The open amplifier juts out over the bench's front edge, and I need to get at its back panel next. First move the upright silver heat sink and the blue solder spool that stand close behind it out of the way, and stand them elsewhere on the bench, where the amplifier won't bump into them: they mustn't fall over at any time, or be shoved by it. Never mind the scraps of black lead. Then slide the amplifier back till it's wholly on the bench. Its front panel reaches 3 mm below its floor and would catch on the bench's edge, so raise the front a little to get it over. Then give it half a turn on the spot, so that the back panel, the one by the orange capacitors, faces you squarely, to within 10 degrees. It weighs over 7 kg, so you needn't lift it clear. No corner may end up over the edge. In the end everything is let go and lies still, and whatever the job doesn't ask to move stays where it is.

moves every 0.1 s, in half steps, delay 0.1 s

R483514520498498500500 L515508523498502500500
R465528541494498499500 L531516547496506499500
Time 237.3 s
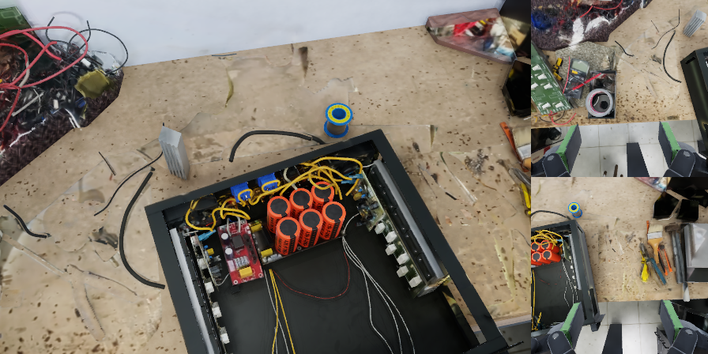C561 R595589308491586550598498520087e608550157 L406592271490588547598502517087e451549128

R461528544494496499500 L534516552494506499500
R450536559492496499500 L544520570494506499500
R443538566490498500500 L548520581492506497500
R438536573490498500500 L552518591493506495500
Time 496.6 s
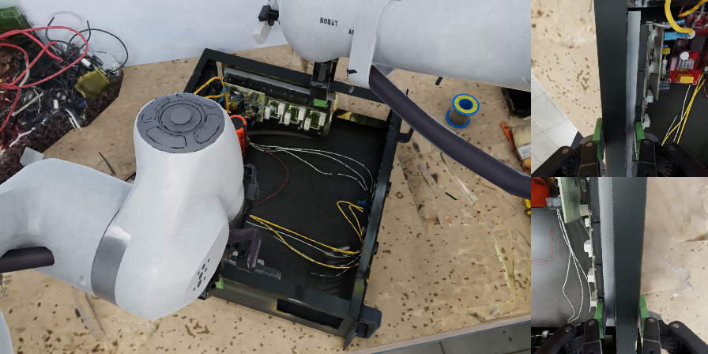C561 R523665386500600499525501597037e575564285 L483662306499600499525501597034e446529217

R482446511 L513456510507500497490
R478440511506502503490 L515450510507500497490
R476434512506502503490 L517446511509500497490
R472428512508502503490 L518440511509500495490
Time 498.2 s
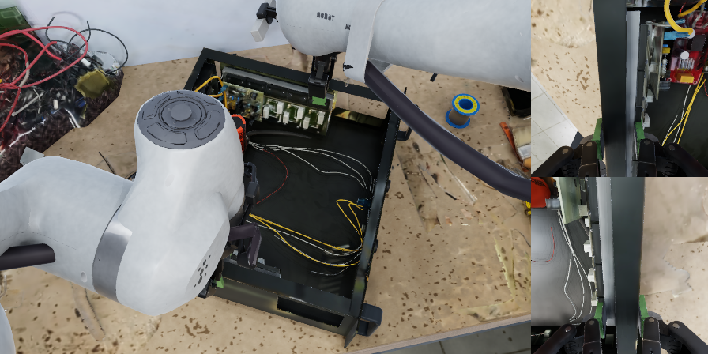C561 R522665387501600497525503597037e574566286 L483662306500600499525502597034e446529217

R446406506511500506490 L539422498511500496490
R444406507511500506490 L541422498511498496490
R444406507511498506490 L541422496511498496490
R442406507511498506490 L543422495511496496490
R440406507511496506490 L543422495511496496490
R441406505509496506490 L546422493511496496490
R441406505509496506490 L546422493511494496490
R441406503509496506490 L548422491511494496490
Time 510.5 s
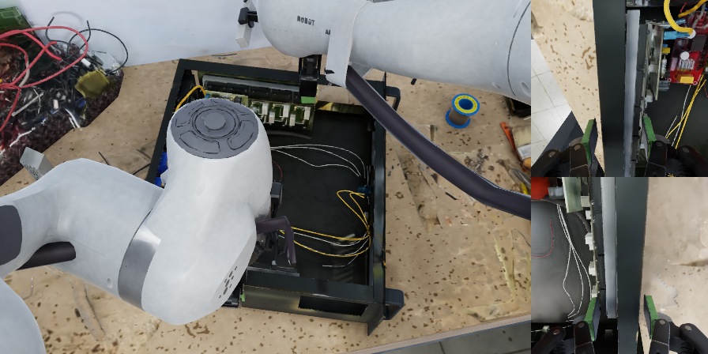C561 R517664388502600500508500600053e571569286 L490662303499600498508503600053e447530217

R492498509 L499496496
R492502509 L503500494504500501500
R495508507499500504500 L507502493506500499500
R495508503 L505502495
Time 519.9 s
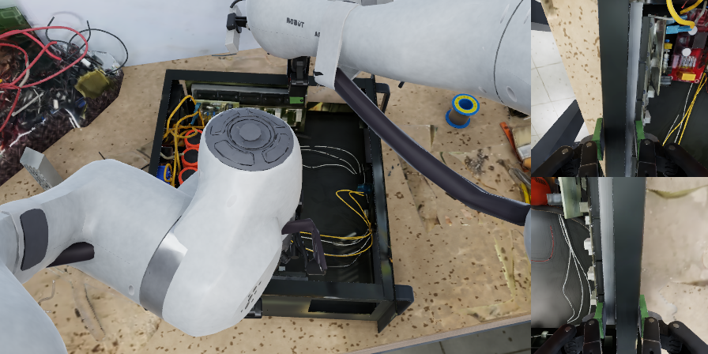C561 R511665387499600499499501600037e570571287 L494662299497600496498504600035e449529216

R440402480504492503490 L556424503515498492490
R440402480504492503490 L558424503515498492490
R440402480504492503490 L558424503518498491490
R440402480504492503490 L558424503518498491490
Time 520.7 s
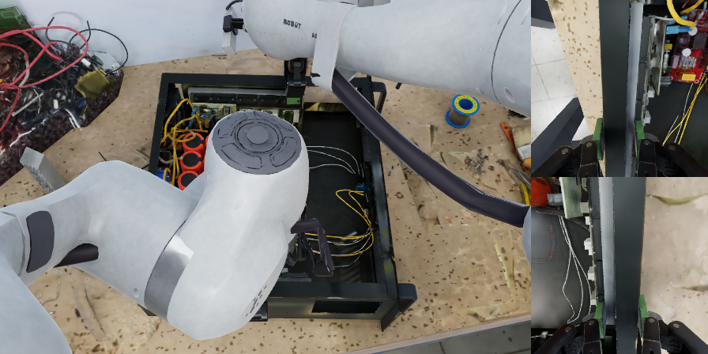C561 R510665387498600499496501600037e569571287 L496662298497600496494504600035e449529215

R441402478504492501490 L558424503518498491490
R441402478504492501490 L560424504518498491490
R443402479504492501490 L560424504518498491490
R443402477502492500490 L560424504518498491490
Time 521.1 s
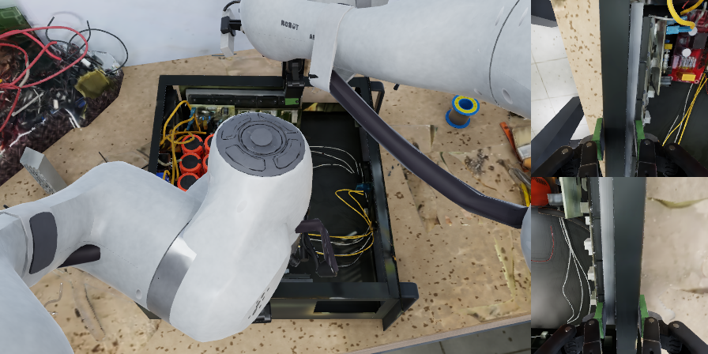C561 R509665387498600499495501600037e569571286 L496662298496600496492504600035e449529215

R443402477502492500490 L560424506518498491490
R443402477502492500490 L560424506518498491490
R456420481 L550438506516500490490
R468436487502496500490 L540452506513502492490
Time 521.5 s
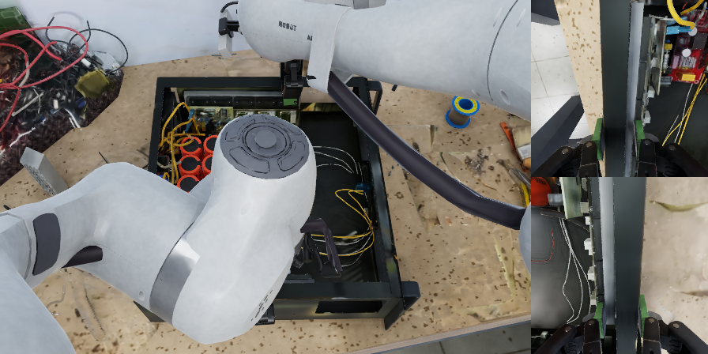C561 R508665387498600499493501600037e569571286 L497662297496600496491504600035e449529215

R470436487 L538452506513504492490
R477448490502498498490 L531464507513504492490
R485458492 L525472506511504492490
R491466494 L519480507511504492490
R491468494 L519480507511504492490
R497474495 L515486506509506491490
R501480496 L513490506509506491490
R502484498503500496490 L511494508509506491490
R506488499 L507498507509506493490
R510494500 L505502507509506493490
R512498500 L503506507507506493490
R514500500 L501508506507506493490
R514500500 L501508506507506493490
R514500500 L501508506507506493490
R514500500 L501508506507506493490
R514500500 L501508506507506493490
R514500500 L501508506507506493490
R514500500 L501508506507506493490
R514500500 L501508506507506493490
R514500500 L501508506507506493490
R514500500 L501508506507506493490
R514500500 L501508506507506493490
R514500500 L501508506507506493490
R514500500 L501508506507506493490
R514500500 L501508506507506493490
R508492501 L501500508509506493490
R500484502503498496490 L499492508509504493490
R499478504 L500488510509504493490
R499472506 L500482512509504493490
R497468506 L502478512511504494490
R493462505505498497490 L506472513511504492490
R489456504 L508468513511504492490
R487450504 L512462516511504492490
R483444503 L514458516513504492490
R481438503504498499490 L518452517513504492490
R477432502 L520446517513504492490
R473426502 L523442518515504492490
R471420502506498499490 L525436518516504490490
R467414501506498501490 L529432519516504490490
R465408501506498501490 L531426521516504490490
R462402500506498501490 L533422521518504491490
R460402498506498501490 L535422520518504491490
R456402497 L540422518516504490490
R454402495 L542422519516504490490
R451402492 L544422517516504490490
R451402492 L544422517516504490490
R449402492 L546422515516504490490
R447402491 L548422516516504490490
R447402490 L548422514516504490490
R445402489 L550422514516504490490
R443402489 L553422512516502490490
R443402487504496501490 L553422512516502490490
R441402487504494501490 L555422511516500490490
R439402486504494501490 L557422511516500490490
R440402484506494501490 L557422509516500490490
R440402484506492501490 L559422509516498490490
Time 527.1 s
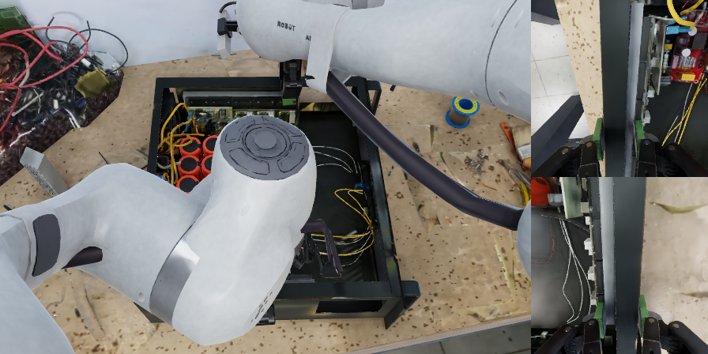C561 R507665387498600499492501600037e568572287 L497662297496600496490503599035e449529215

R440402482504492501490 L562422508516498490490
R440402482504492501490 L562422508516498490490
R440402482504492501490 L564422506518498491490
R442402481504492501490 L564422506518498491490
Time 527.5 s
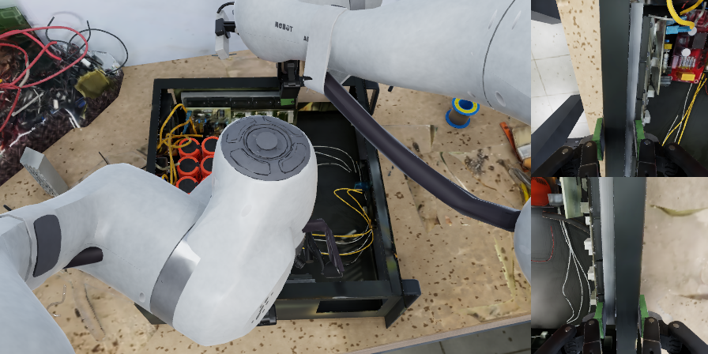C561 R507665387498600499491501600037e568572287 L497662297496600496489503599035e449529215

R442402481504492501490 L564422506518498491490
R442402481504492501490 L566422506518498491490
R443402479504492501490 L566422506518496491490
R443404479504492501490 L566422506518496491490
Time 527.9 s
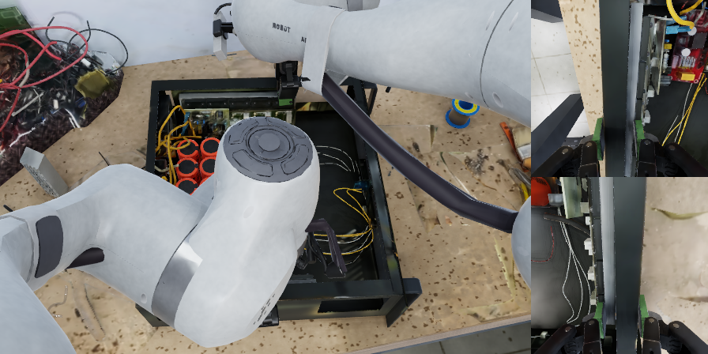C561 R506665386498600499490501599037e568572286 L498662297496600496488503599035e449529215

R443404479504492501490 L566424506518496491490
R445404479504492501490 L566424506518496491490
R445404479504492501490 L568424507518496491490
R445404477504492501490 L568424507518496491490
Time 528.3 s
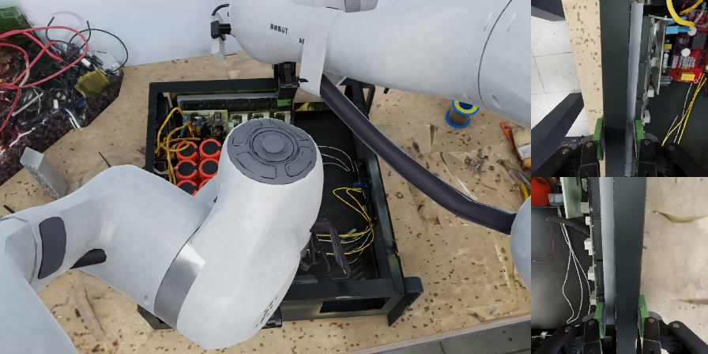C561 R505665386498600499488501599037e567573286 L498662296496600496486503599035e449529215

R445404477504492501490 L568424507516496490490
R445404477504492501490 L568424507516498490490
R445404477504492501490 L568424507516498490490
R445404477504492501490 L568424507516496490490
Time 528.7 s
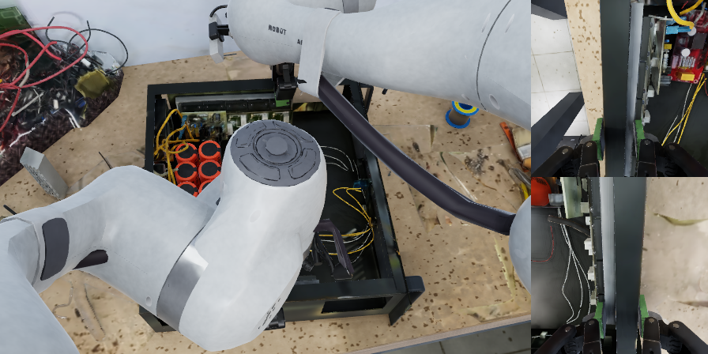C561 R504665386498600499487500599037e567573286 L499661296496600496485503599035e450529215

R443404475504492501490 L570424507516496490490
R443404475504490501490 L570424507518496491490
R443404475504492501490 L570424507518496491490
R445404475504492501490 L570424507516496490490
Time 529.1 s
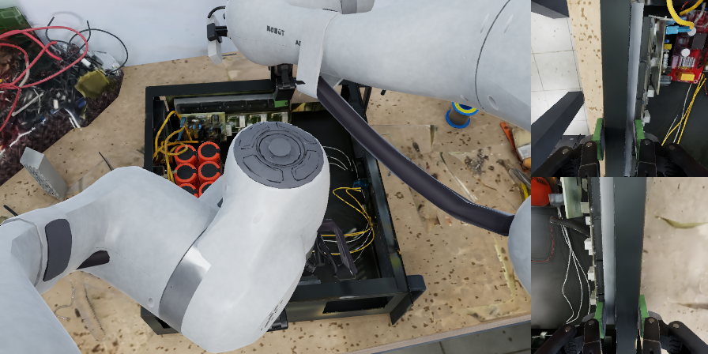C561 R504665385498600499485500599037e567573286 L499661296496600496483503599035e450529214

R445404475504492501490 L570424507516496490490
R445404475504492501490 L569424509516496490490
R445404475504492501490 L571424509516496490490
R446404473504492501490 L571424509516496490490
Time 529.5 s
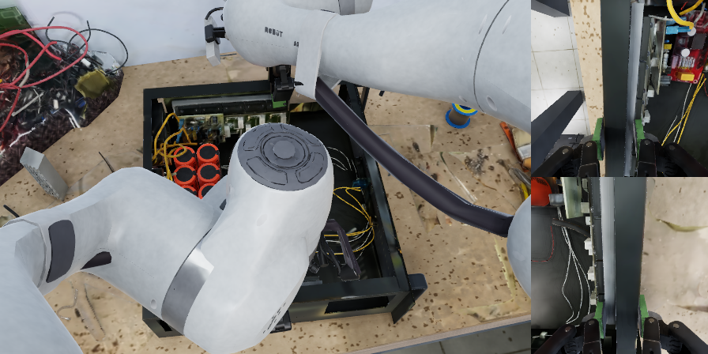C561 R503665385498600499484500599037e567573286 L500661295496600496481503598035e450529214

R446404473504492501490 L571424509516496490490
R446404473504492501490 L571424509516496490490
R446404473504492501490 L571424509516496490490
R448404473502492500490 L571424509516498490490
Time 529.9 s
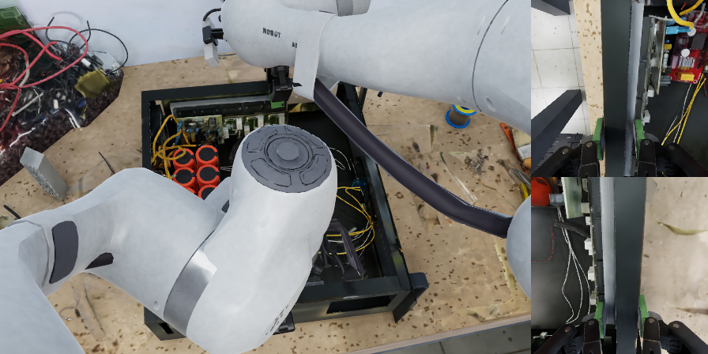C561 R502665385497600499482500598037e566573286 L501661295496600496480503598034e450529214

R448404473502492500490 L573424510516498490490
R448404471502492500490 L573424510516498490490
R446404471504490501490 L573424510516496490490
R446404471504490501490 L573424510516496490490
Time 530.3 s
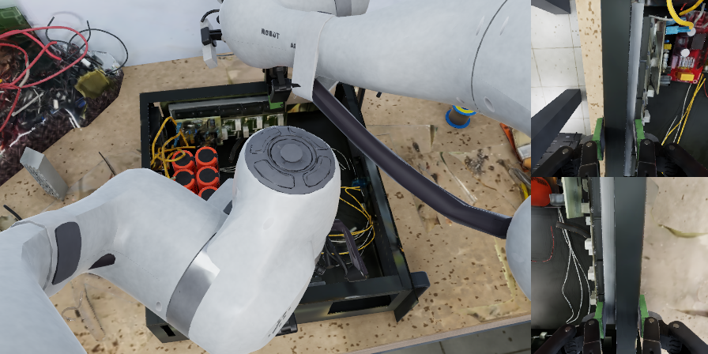C561 R501665384497600499481500598037e566573286 L501661295496600496478503598034e450529214

R446404471504490501490 L573426510516496488490
R448404471504492501490 L573426512516496488490
R448404471502492498490 L573426512518498489490
R461420476502494498490 L563440510516498490490
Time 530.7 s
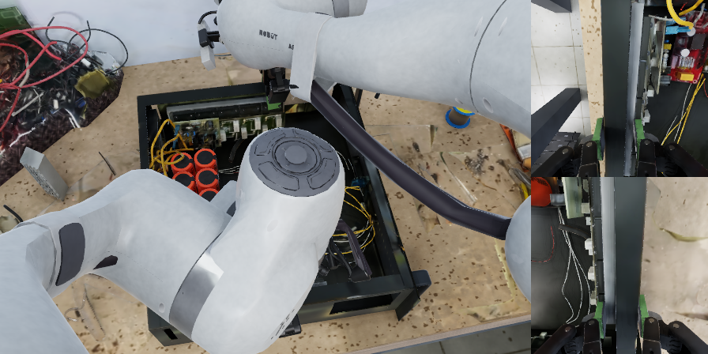C561 R500665384497600499479500598037e566573286 L502661294496600496477503597034e450529214

R473436481502496498490 L551454508514500490490
R482448483 L543464507512502490490
R488458486503496496490 L538472506512502490490
R494466489 L532480505509502491490
R494468489 L532480505509502491490
R498474489501498496490 L528486504509502491490
R502478490 L524490504509504491490
R506484491 L522494503509504491490
R507488493 L518498503508504491490
R511494494 L514502500508504491490
R515498494501498494490 L512506500508504491490
R515498494501498494490 L512508500508504491490
R515498494501498494490 L512508500508504491490
R515498494501498494490 L512508500505504493490
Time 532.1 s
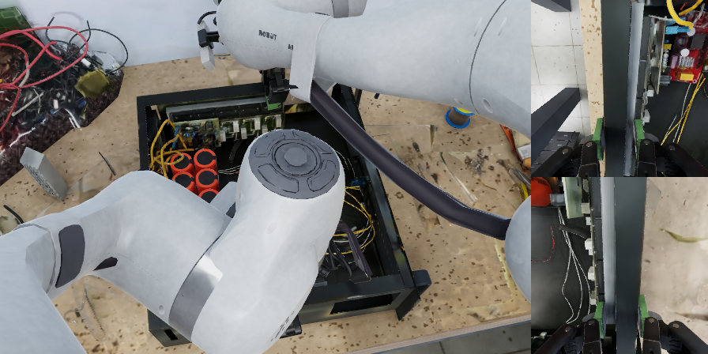C561 R500665384497600499478500598037e566573286 L502661294496600497477502597034e450529214

R515498494501498494490 L512508500505504493490
R515498494501498494490 L512508500505504493490
R515498494501498494490 L512508500505504493490
R515498494501498494490 L512508500505504493490
R515498494501500494490 L512508500505504493490
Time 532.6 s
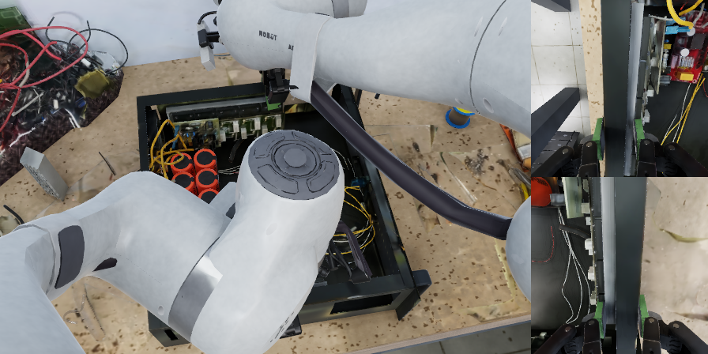C561 R500665384497600500478500598037e566572286 L502661294496600497477502597034e450529214

R515498494501500494490 L512508500505504493490
R515498494 L512508500505504493490
R515498494 L512508500505504493490
R515498494499500494490 L512508500505504493490
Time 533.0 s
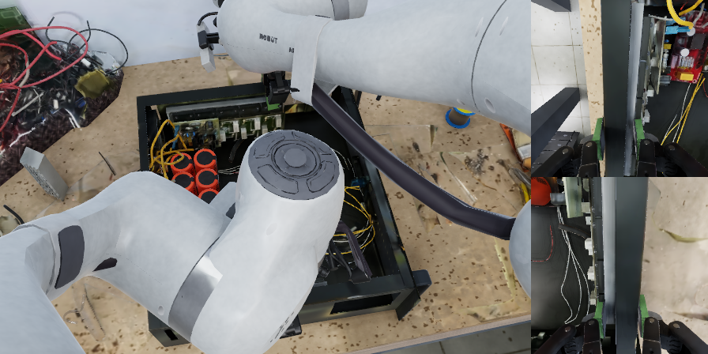C561 R500665384497600501478499597037e566572286 L502661294496600497477502597034e450529214

R515498494497500493490 L512508500505504493490
R515498494497500493490 L512508500505504493490
R515498494497500493529 L512508500505504493531
R515498494497500493529 L512508500505504493531
R515498494497500493529 L512508500505504493531
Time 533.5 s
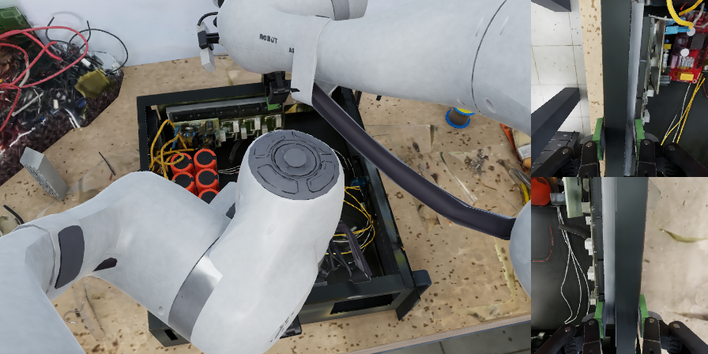C561 R501665384498600501477499597041e566572285 L502661294496600497477502597038e450529214

R508498491496502497520 L514504504508504491524
R493498491498502500507 L518494513508504491512
R487500490 L518488515505504493500
R487500492 L512486512503502494500
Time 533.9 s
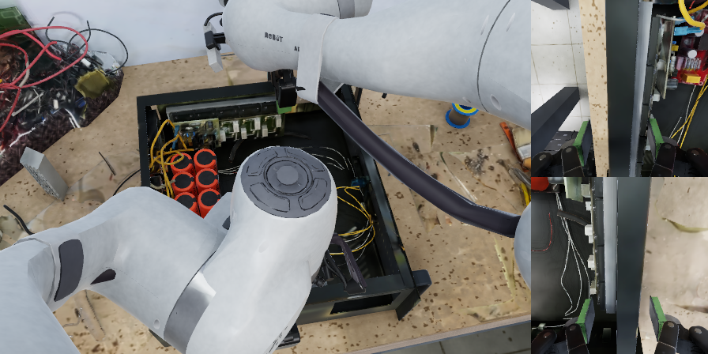C561 R504665384500600500477500597066e567571286 L502664293498600498477501597065e450529214

R487502494 L509488508
R490500496 L505490507
R494500499 L504492503
R496500499 L502494500
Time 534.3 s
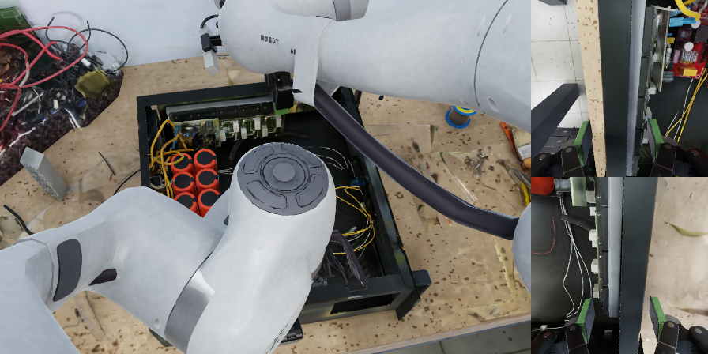C561 R502665383500600500476500597066e567571285 L503663294500600499478501598065e450529214

L500496498
R498474500 L498470498
R498448500 L496446497
R498418500 L492416499500504502500
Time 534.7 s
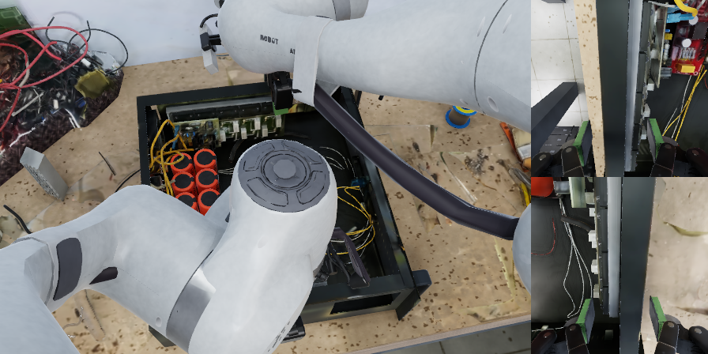C561 R502664383501600500477500597066e567570285 L504661295501600500478500598065e450529213

R496398499 L486398498499506504500
R509404491497514504500 L466414509500522502500
R523416481497526504500 L450438518500534502500
R543450470497538504500 L435468528498544502500
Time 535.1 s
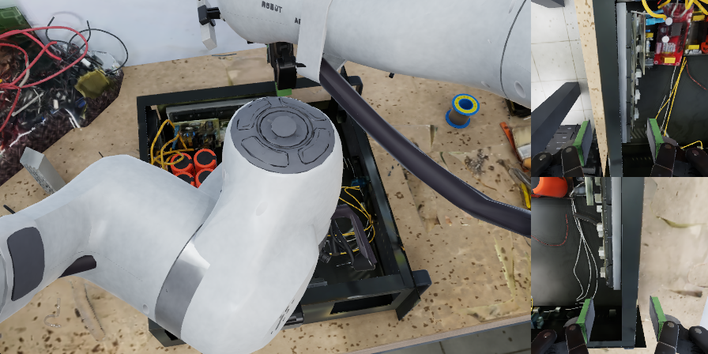C561 R504650383501600501481499598066e568565282 L503648296501600501485499599065e448526207

R563478461497546504500 L430490535496548501500
R574496453495550503500 L429500537496550501500
R579500450497552504500 L433500540496550501500
R577500448499552504500 L437500541496550501500
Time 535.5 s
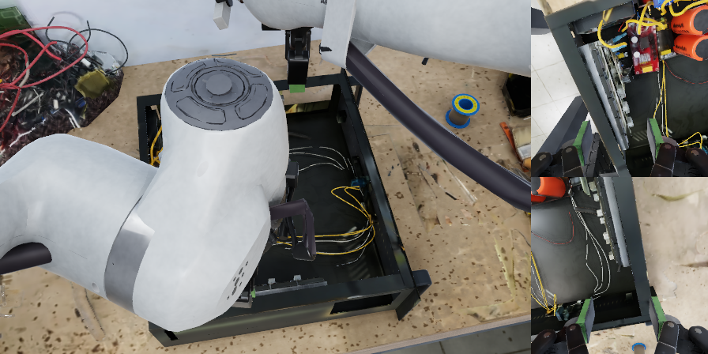C561 R512645379502600499504501600066e572556278 L492645302501600501511499599065e445525205

R575496447499552504500 L439500541496550501500
R572494445499552504500 L440502543496550499500
R569492446501552504500 L440506545494550499500
R569494448501552504500 L440508547494550501500
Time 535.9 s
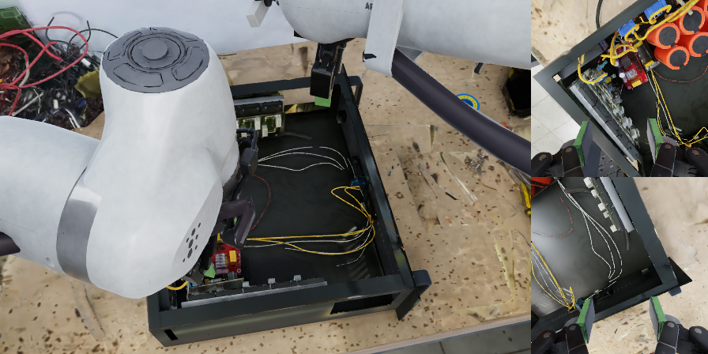C561 R524645372502600498532501595066e577546271 L483643308502600502537498593065e444526206

R567494450501552504500 L440510547494550501500
R566494452501552504500 L441510549494550501500
R566492454501552504500 L441510549494552501500
R562492453501552504500 L443510550494552501500
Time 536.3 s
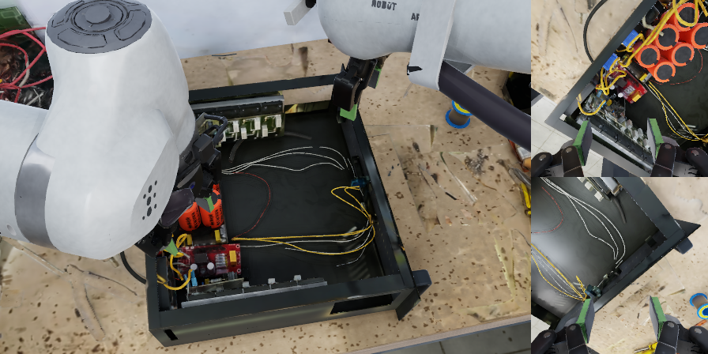C561 R535644365502600497557501582066e581539264 L473643314502600501561498579065e442526209

R560492453503552505500 L447510550496550499500
R554492454503552505500 L451512551496550499500
R548492453503552505500 L455512552496550499500
R542492454503552505500 L463514553496550499500
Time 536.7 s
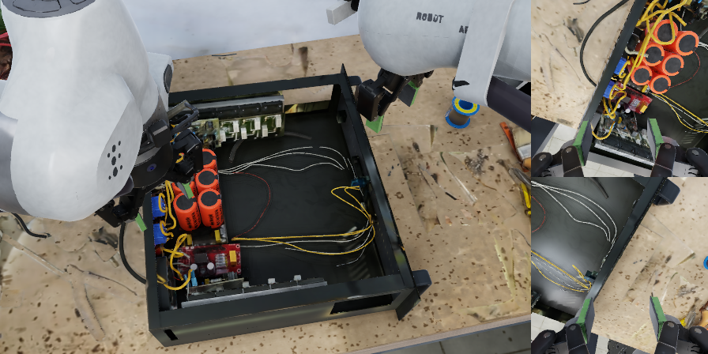C561 R545644358502600496577501563066e585534257 L465642321503600501581497559065e441528213

R536492455503552505500 L467514553498550500500
R528492454503552505500 L473514554498550500500
R521492455503552505500 L477514555500550500500
R513494454505550505500 L483514556500552500500
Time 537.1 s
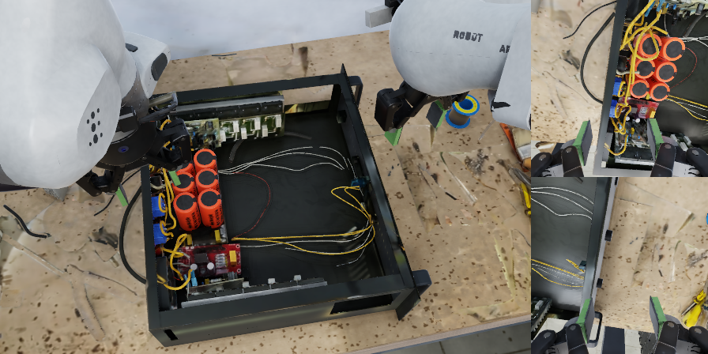C561 R552643351501600496592500539066e588530250 L461642328504600502594495535065e440529218

R509494455505550505500 L487516557500552500500
R504494452505550505500 L493516558500550500500
R500492451504552503500 L497518558500550498500
R493492452506552503500 L505518559502550498500
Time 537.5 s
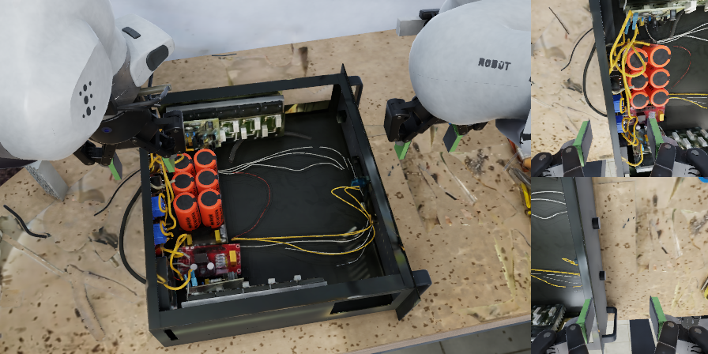C561 R555644343501600496599500512066e590527243 L459641335506600504599494508065e439532223

R485492453505552505500 L509520560502550498500
R477492452505550505500 L515520561503550496500
R474492449505550505500 L518520564503550496500
R467492450506550503500 L524522565505550497500
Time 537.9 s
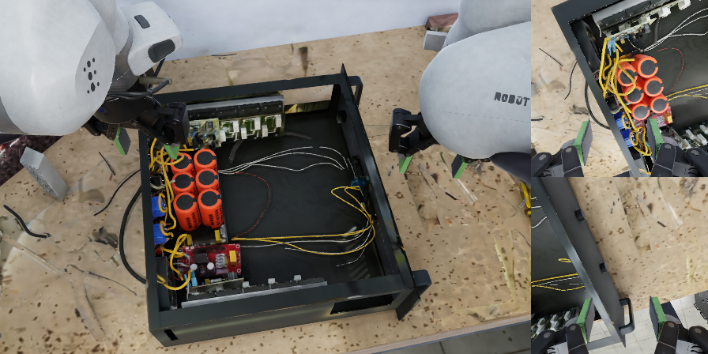C561 R555644335500600496599499484066e591525237 L460642343509599506598493481065e438535228

R462492449506550503500 L528522565505550497500
R456494448505550505500 L532522564505550495500
R452494448505550505500 L536522565505550495500
R452494448505550505500 L538524565505550495500
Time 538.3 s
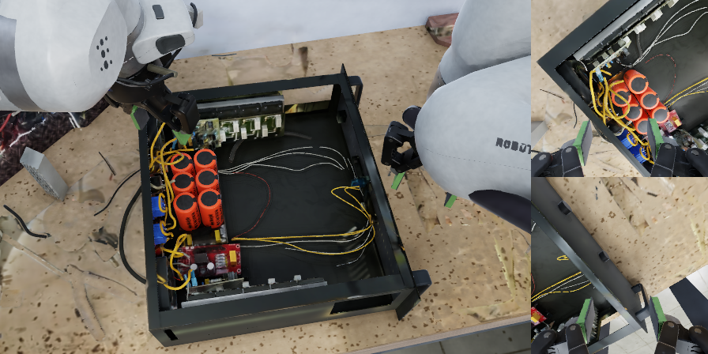C561 R551645326500600496591498458066e592524231 L465642351513599508589492455065e437539234

R452492448506550503500 L538524565505550495500
R450492447508550503500 L540526565505550495500
R449492449508550503500 L538526565505550495500
R450492447507550505500 L538526567505550495500
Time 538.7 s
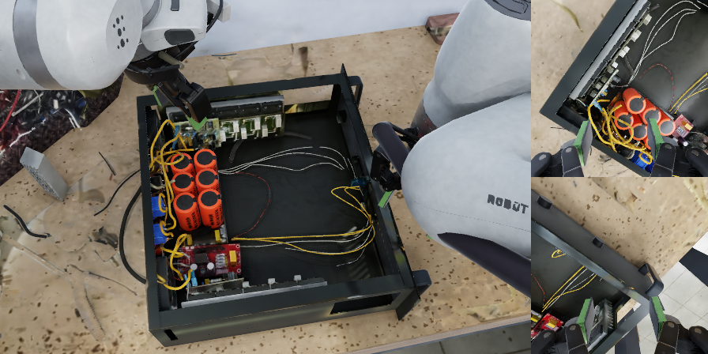C561 R546645318500600497575498434066e592523225 L471642360518598509573493432065e437544241

R450492447505550505500 L538526567505550495500
R449490449505550505500 L538528567505550495500
R451490452505548505500 L536528566507548495500
R461488467505534505500 L524528552504534499500
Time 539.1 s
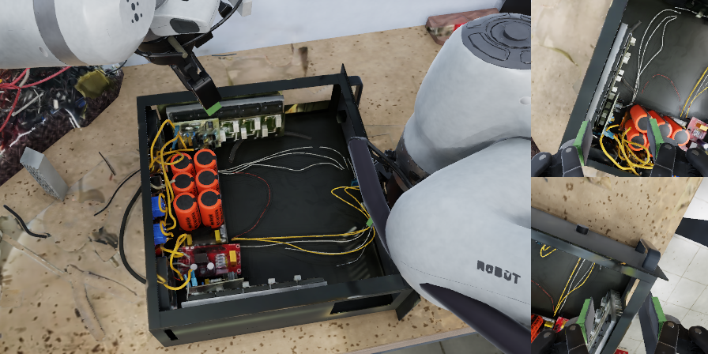C561 R540646309500600497554498416066e593523220 L477642368525597509552494415065e436552248

R464488472505530505500 L519528546502530500500
R465488476505528505500 L514528541502528502500
R465490478505526505500 L512526538502526502500
R467490481505522505500 L511528534501522504500
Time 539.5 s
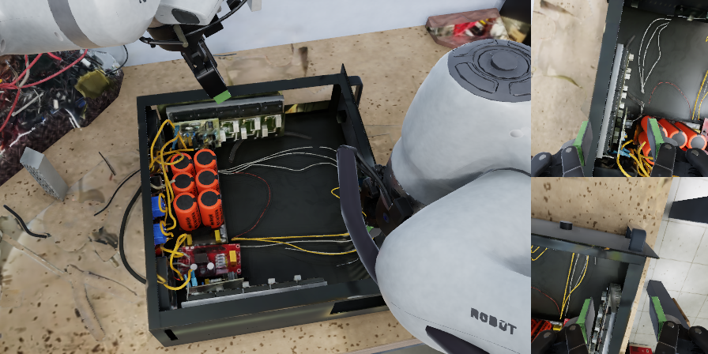C561 R537646303499600498538498408066e593523216 L482643374530595507537496407065e436559253

R468490483505518505500 L509530530501520504500
R472488487505516505500 L508532526501518506500
R472488487505514505500 L508532524501516506500
R471486489505512505500 L506532523501514506500
